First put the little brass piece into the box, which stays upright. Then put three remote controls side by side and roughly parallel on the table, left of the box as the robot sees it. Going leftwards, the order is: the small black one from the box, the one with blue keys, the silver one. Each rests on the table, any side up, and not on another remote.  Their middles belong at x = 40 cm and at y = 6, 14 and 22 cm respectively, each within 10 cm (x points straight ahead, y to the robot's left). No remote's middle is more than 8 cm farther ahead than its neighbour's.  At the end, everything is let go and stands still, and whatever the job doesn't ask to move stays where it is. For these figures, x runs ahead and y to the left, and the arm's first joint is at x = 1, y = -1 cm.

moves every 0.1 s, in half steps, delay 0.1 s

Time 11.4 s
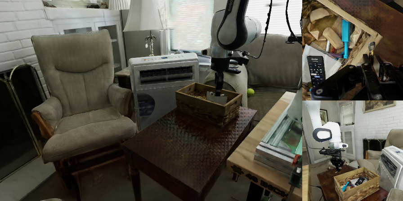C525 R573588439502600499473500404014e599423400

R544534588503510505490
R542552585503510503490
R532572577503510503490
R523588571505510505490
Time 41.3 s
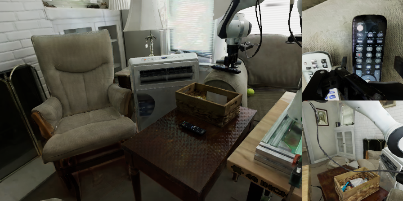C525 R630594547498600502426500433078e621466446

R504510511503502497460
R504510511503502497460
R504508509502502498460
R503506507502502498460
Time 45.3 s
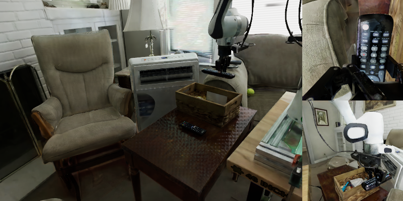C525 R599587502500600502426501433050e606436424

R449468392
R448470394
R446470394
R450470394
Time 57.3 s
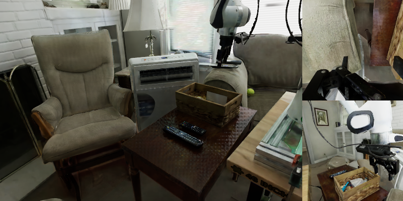C525 R605575517496600508433503426075e610435424

R548510597502498502500
R550512597503498505500
R550512597
R552512598
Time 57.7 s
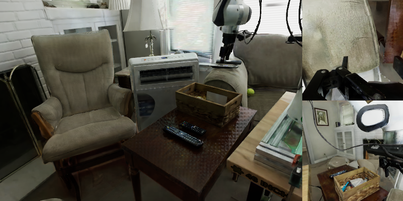C525 R613574529495600509433503426075e613440429

R551512600
R551512602503500505500
R551514602
R551516602
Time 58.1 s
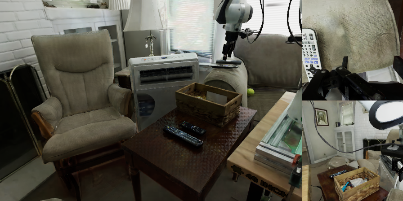C525 R621572541494599509433503425075e617446435

R553518602503500503500
R550518604
R547524601505498505500
R542530594505498505500
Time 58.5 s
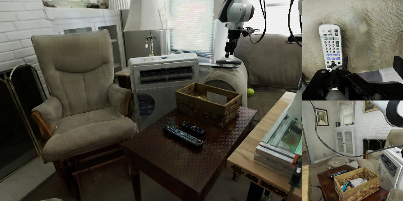C525 R629572553494599510434503425075e620455441

R536532584
R531534573
R524530565
R515526551
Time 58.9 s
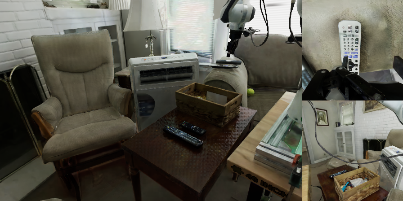C525 R634573561493599510434503425075e623463445

R509528541
R507530534
R506532530
R506532528
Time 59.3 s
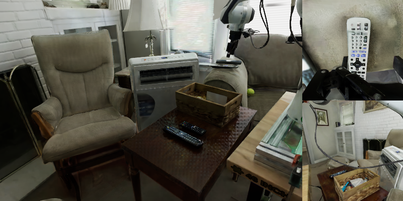C525 R636575565493599510434503425075e625470447

R506532526
R506532526
R507530522
R506524520
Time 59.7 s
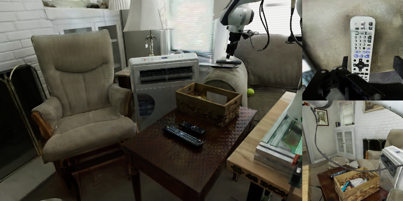C525 R636578567493599510435503424075e625474448

R505520515
R503516513
R502514511
R502514511
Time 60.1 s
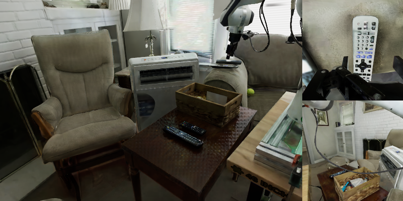C525 R637579568493599511434503425075e626476449

R500514508
R501512506
R501506504
hold
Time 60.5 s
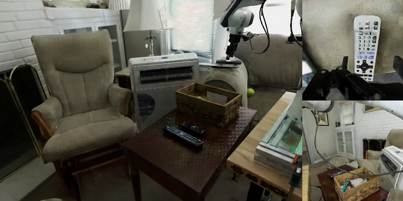C525 R637580569492599511434503425075e626478449

hold
hold
hold
hold
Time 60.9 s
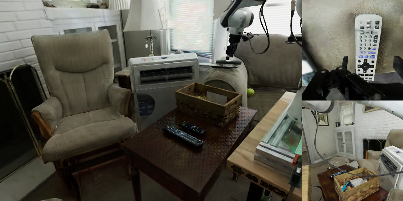C525 R637581569492599511434503425075e626479450

hold
R496520501
R493540503
R492556506
R493560511
R495556515504502499500
R496546518
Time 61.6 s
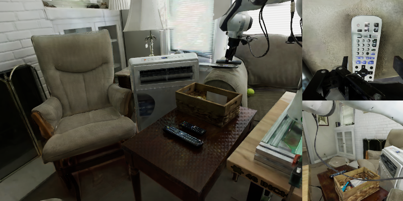C525 R635588569491599510434502425075e626483450

R498534516
R498524516
R498520516
R499520514
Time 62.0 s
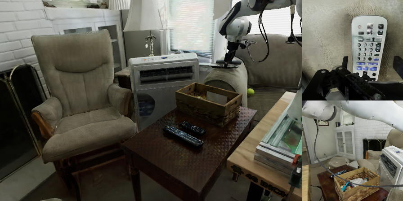C525 R635593569491599511434502424075e626488451

R499522512
R499522512
R499520512
R499514512
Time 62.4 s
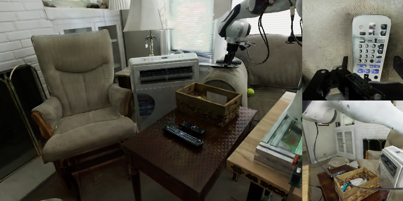C525 R635595570491599511435502424075e626491451

R500508510
R500504508
R500502508
R501502506502504500460
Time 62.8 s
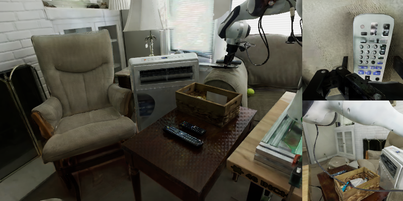C525 R635596570491599511435503424075e627492451

R501502506500504500460
R501502504500504500460
R501502504500504500460
R500502500500502500460
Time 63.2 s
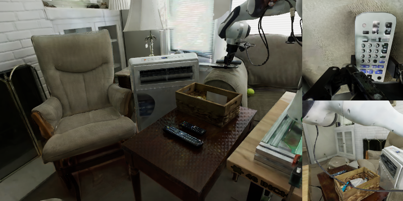C525 R635596571491599512434503425051e627493451

R500502498498500500460
R500502498498500500460
R500500498498500500460
hold
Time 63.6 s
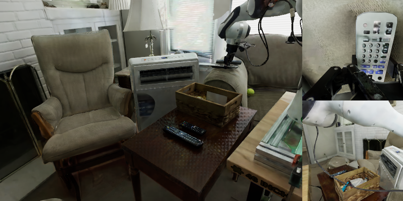C525 R635596572491599512433503426049e627494451

R501500496
R501500496
R501500496
R501500496
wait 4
R500462492
R497424487
R488410460
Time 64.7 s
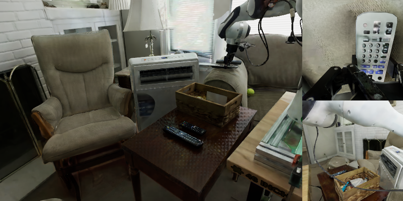C525 R635596571491599512433503426049e627493451

R478406435
R470418413
R463440393
R461456381
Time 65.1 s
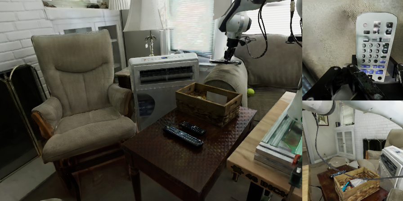C525 R633586567491599511433502426049e625479449

R463468373502500498490
R464474371
R464474369
R466474371
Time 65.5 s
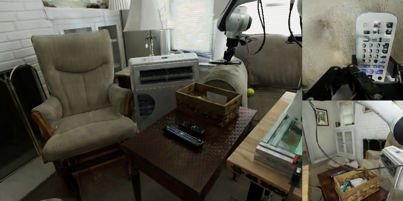C525 R627585552492599510433502426049e621461444

R465474375
R464472377
R463472381
R463472383506502501490
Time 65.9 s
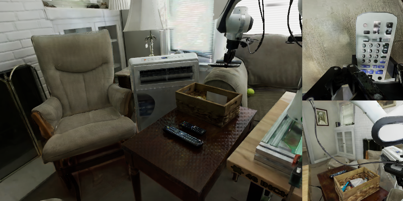C525 R622585539492599509433502426049e619452439

R462472385506504501490
R462474387506504501490
R462474389506504499490
R459472390506504499490
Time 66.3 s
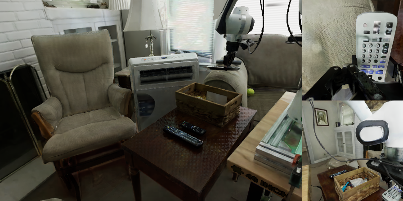C525 R614586523492599509434501425049e616443432

R458472394508506500490
R458472396508506502490
R458472396508506502490
R459472399508506500490
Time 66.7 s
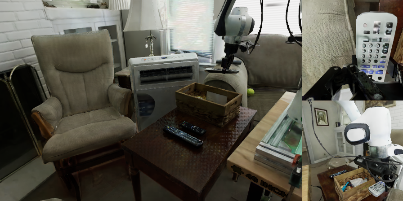C525 R607586509492599509433501425049e613437426

R457472400508506500490
R455472402508506500490
R454474404508506500490
R454474405508506500490
